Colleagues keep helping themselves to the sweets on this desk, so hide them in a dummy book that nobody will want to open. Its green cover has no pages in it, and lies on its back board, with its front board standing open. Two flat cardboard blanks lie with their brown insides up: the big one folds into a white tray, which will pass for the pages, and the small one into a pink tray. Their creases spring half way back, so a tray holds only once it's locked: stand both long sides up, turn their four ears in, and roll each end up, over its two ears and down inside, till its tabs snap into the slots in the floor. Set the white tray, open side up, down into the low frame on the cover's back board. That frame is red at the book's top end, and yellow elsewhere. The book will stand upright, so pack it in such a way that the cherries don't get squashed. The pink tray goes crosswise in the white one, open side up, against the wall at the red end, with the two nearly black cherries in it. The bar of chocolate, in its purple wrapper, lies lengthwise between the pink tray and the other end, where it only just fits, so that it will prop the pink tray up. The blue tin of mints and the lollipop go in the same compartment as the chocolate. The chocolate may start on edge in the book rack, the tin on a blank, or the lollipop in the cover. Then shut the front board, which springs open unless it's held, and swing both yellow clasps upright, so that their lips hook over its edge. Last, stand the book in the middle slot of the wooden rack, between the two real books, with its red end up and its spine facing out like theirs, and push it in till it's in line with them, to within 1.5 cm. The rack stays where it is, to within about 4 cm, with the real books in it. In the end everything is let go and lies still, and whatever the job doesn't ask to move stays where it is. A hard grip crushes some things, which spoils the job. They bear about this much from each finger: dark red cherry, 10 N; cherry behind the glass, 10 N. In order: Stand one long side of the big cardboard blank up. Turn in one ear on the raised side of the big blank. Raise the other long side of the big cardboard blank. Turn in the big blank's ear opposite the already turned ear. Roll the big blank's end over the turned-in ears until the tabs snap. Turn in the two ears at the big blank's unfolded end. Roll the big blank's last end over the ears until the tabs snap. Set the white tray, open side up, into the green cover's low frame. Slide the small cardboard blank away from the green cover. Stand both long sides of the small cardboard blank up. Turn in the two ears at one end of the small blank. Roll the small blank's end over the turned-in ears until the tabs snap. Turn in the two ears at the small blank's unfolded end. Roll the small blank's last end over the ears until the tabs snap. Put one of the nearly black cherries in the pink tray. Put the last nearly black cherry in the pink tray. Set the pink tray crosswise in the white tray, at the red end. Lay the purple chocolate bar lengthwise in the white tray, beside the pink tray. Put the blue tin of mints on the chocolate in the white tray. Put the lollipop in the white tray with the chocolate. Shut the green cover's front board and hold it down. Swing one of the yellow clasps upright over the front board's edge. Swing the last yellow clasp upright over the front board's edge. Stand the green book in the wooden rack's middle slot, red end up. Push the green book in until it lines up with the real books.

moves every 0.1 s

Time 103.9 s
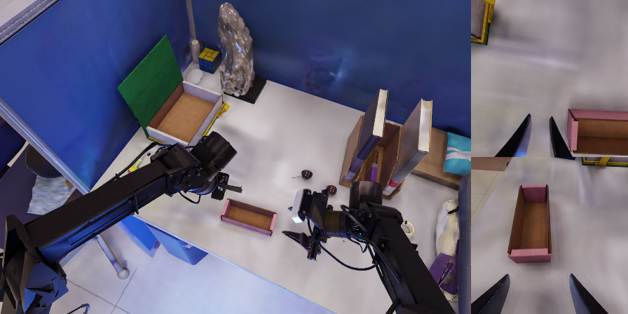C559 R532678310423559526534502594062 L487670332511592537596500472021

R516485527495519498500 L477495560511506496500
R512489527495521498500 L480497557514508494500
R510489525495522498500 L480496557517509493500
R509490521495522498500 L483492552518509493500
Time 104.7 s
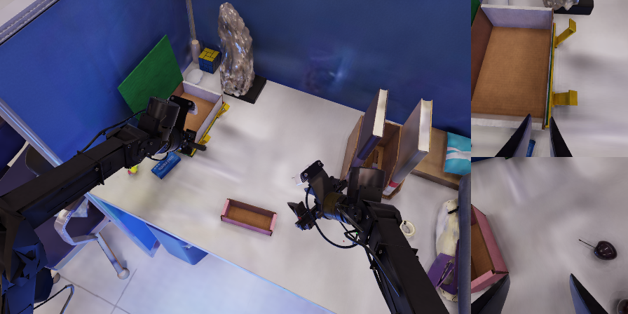C559 R540673325449570550577511563062 L470668367525574563592501461021

R508492514496523498500 L503497503502503498500
R507491514496523498500 L504498501
R507491513496522498500 L503498501
R507491513496522498500 L503498501
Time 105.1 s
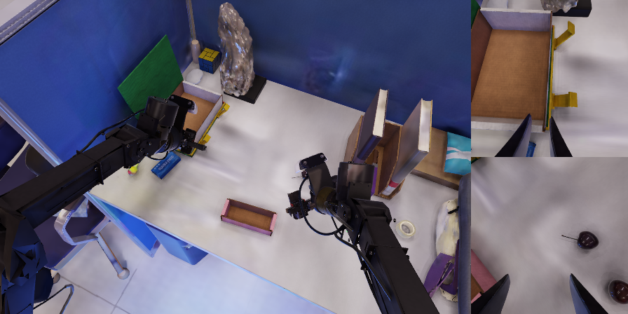C559 R541673329466576555591512539062 L470668368527573563592501460021

R508491512496523497500 L503498500
R507492511496523497500 L502498500
R507493510496523498500
R508495510495523498500
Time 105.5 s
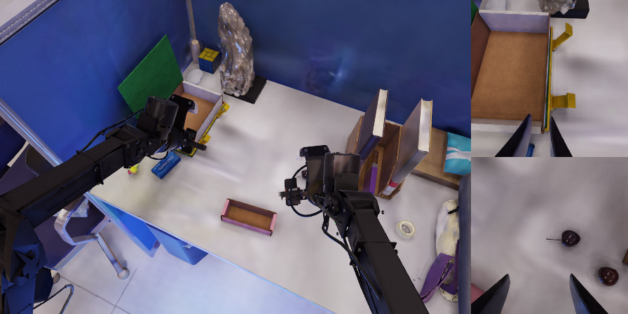C559 R543670333485581557599509513062 L470668368528573563591500459021

R508496510495523498500
R507496509495523498500
R507496508495523498500
R508496507495523497500
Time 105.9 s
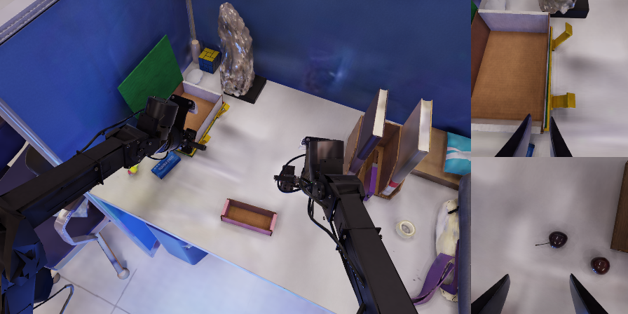C559 R544670336502585552599506486062 L470668368528573563591500459021

R508496507494523497500
R508497506495521498500
R507498504496519498500
R507498503497514498500
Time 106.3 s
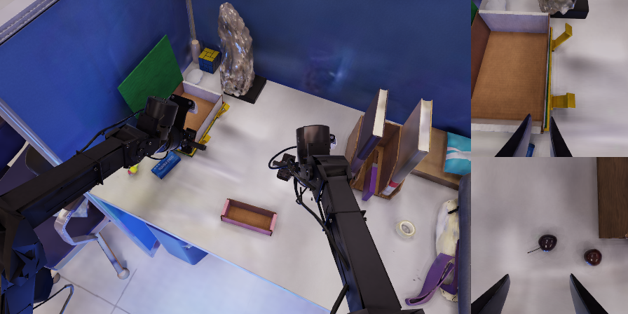C559 R546669339515588544593502464062 L470668368528573563591500459021

R505497502498510498500
R504497501500506498500
R503497501501504498500
R502496502
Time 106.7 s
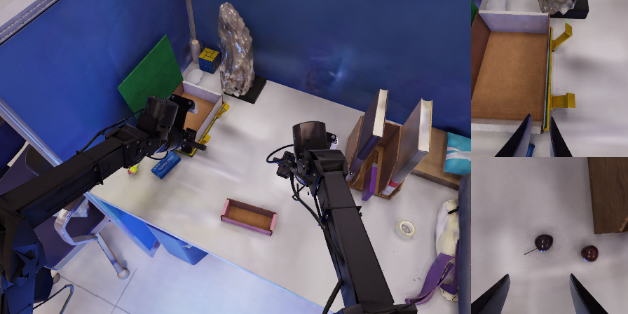C559 R546669339518589541591501459062 L470668368528573563591500459021

R502496502
R503497502
R502498502
R501498502
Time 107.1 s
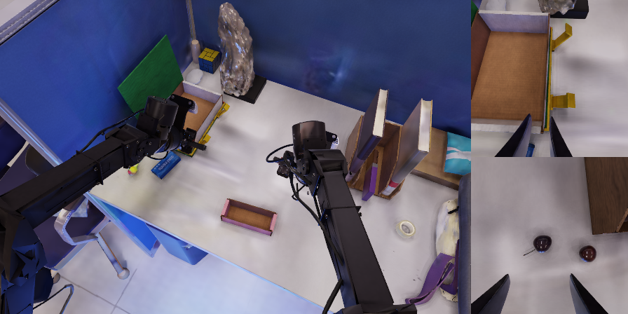C559 R547669339520589542591500458062 L470668368528573563591500459021

R501498501
hold
hold
hold
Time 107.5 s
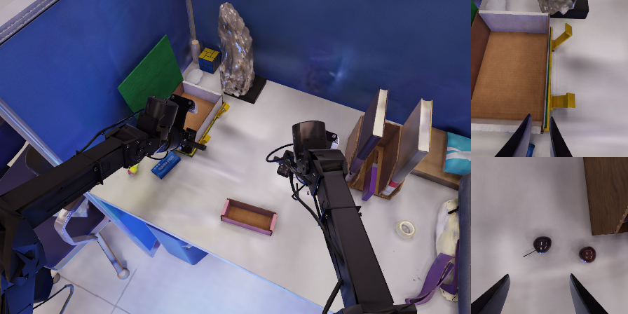C559 R547669339520588542590500457062 L470668368528573563591500459021

hold
R503512507500500500483
R506523513500500500483
R505523511499499500490
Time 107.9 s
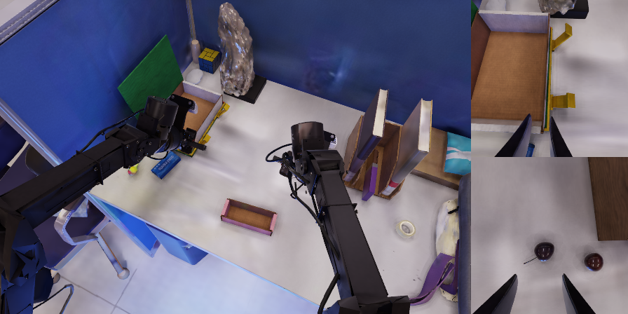C559 R548674342520588542590500457046 L471668368528573563591500459021

R506520509
R504514510
R503515510
R502515507
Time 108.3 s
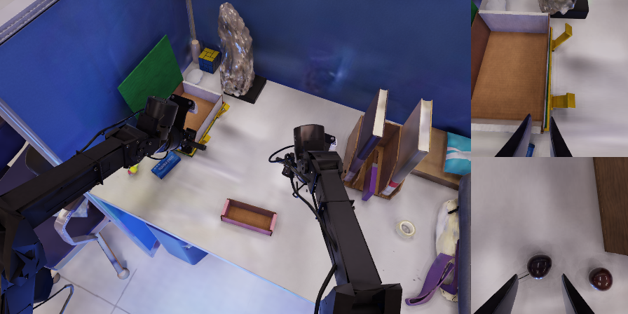C559 R550680345521588542590499457045 L471668368528573563591500459021

R501511506
R501508505
R501508505
R500508504
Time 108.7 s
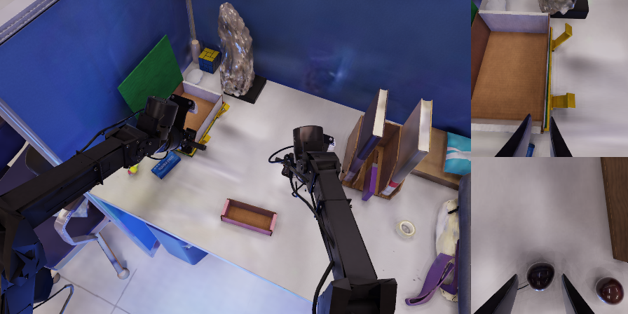C559 R550683347521588542590499457045 L471668368528573563591500459021

R501508504
R501508504
R501506503
R500504501
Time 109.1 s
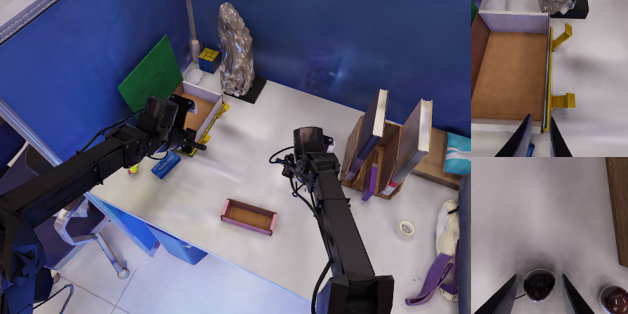C559 R551685347521588542590499457045 L471668368528573563591500459021

R499502501
R498501501
R498501501
R499502500
R500503499
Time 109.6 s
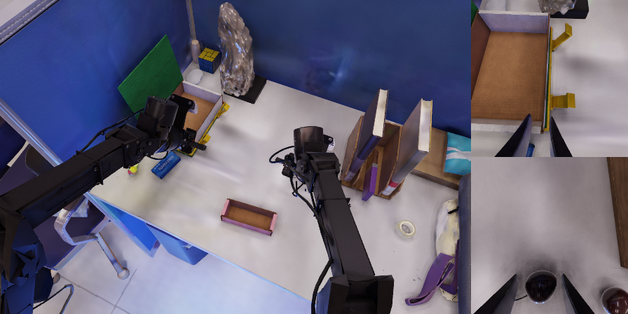C559 R551685348520588542591500458045 L471668368528573563591500459021

R500502499
hold
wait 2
R500501500500500500495
R500501500500500500495
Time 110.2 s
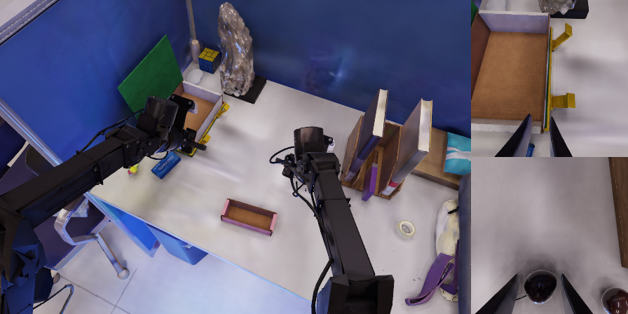C559 R551685348520589542591500458042 L471668368528573563591500459021

R499500500500500500495
R500500500501500500495
R500500500501500500495
R500497501501500500495
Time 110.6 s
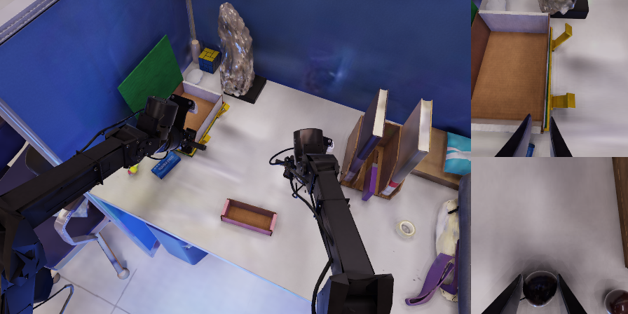C559 R551686348520589542591500458036 L471668368528573563591500459021

R500496500500500500495
R500496500500500500495
R500498500500500500495
R500499500500500500495
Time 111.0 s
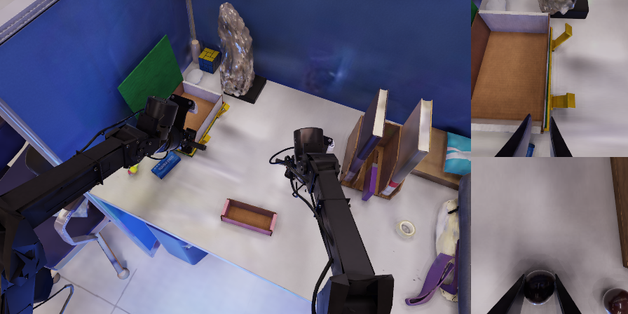C559 R551686348520589542591500458029 L471668368528573563591500459021

R500499500500500500495
R500499500500500500495
hold
hold
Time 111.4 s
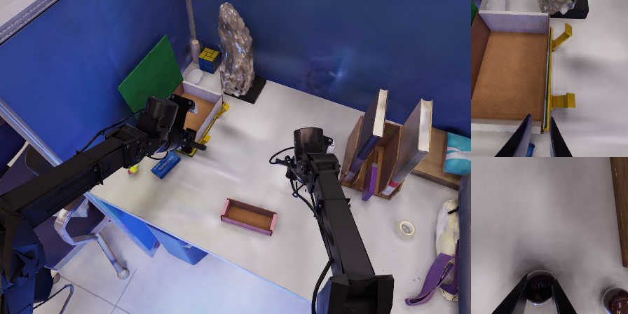C559 R551685348520589542591500458024 L471668368528573563591500459021

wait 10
R500488500
R499476499
R484471489497499501500
R470474478494498502500
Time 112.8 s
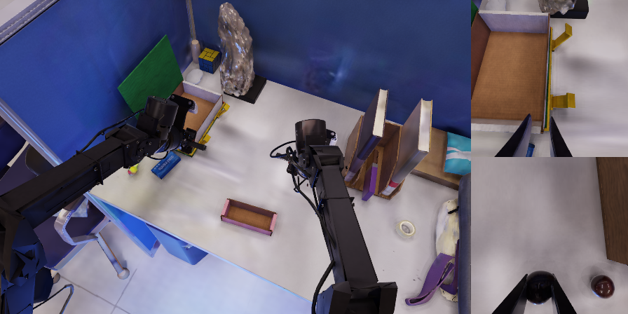C559 R548677346519589541591500459024 L471668368528573563591500459021

R455479471491497504500
R448481469491496504500
R448489465490496504500
R449493464490497504500
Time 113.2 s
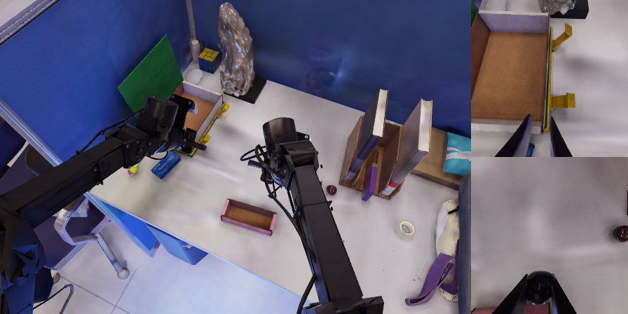C559 R529669334513594533594499465024 L471668368528573563591500459021

R449500464489497505500
R449506464489497505500
R454509467490497504500
R458509471491498503500
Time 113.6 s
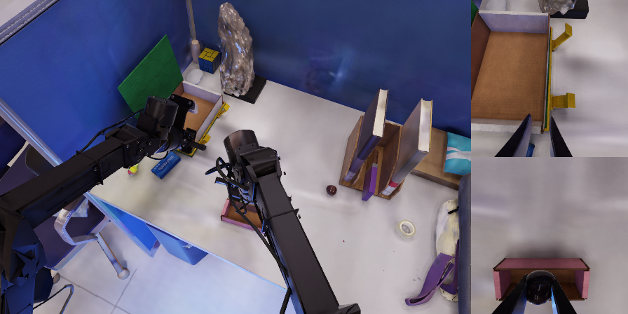C559 R511670322507597522595500470024 L471668368528573563591500459021

R472507479493499502500
R482506485495500502500
R493506493497501501500
R499505496
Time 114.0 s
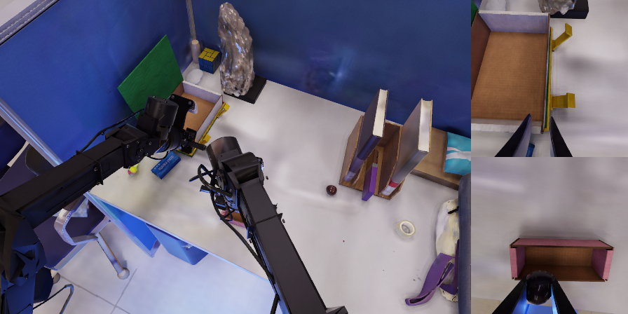C559 R504671318504598518596501471024 L471668368528573563591500459021

R501504498
R501504498
R501504498
R501504498
R500503498
R500503498
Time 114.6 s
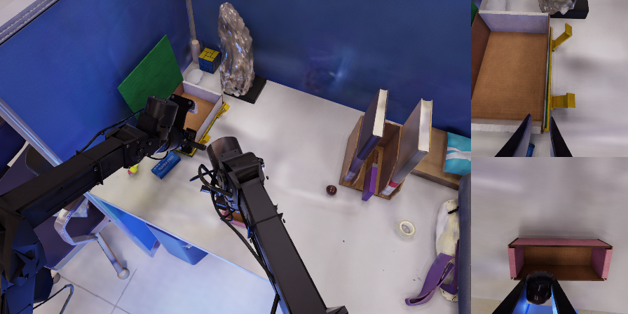C559 R504671317505598517595501470024 L471668368528573563591500459021

R500503499
hold
hold
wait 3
R500510501
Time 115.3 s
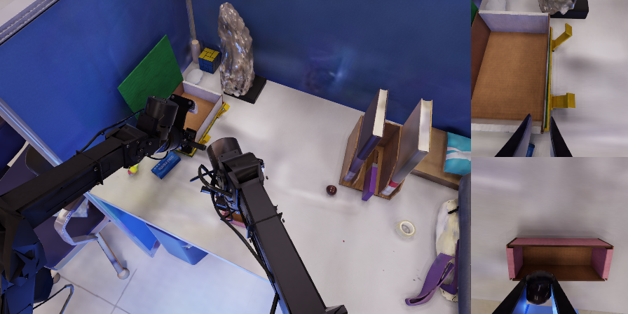C559 R504672317505598517595500470024 L471668368528573563591500459021

R500519501
R500517502501501500500
R499510505
R499506505
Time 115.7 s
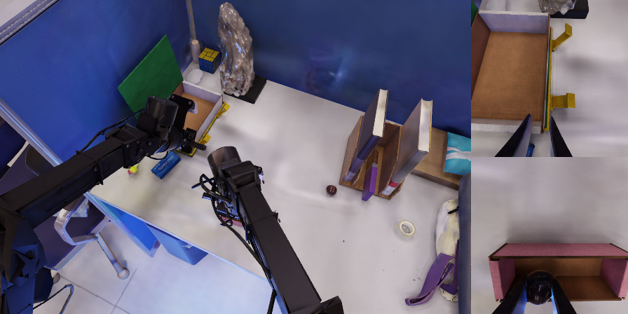C559 R504680317506599515595499470024 L471668368528573563591500459021

R500505504
R500504503
R500502503
R500502503
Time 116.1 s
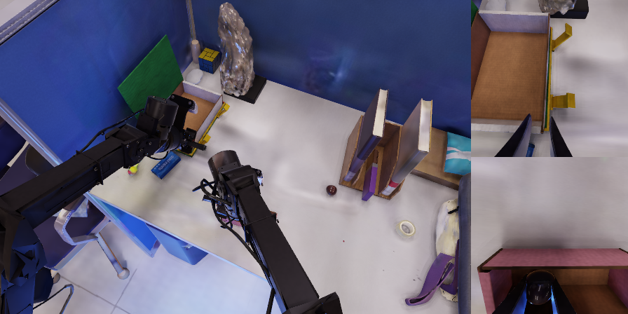C559 R504684317506599515595499470024 L471668368528573563591500459021

R500502503
R500502503
R501500502
R501498502
